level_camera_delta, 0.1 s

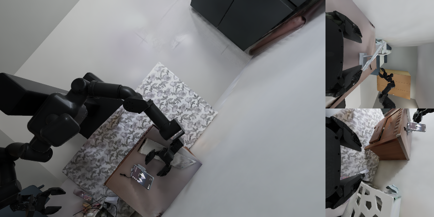R -632 1155 -532, 78 59 -21, -26 -1 -97, 82. L -71 1043 -312, -67 21 -71, -73 0 69, 82. Camera 1589, 0 100 6, 100 0 0

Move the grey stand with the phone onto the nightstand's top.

L500497500499500500499
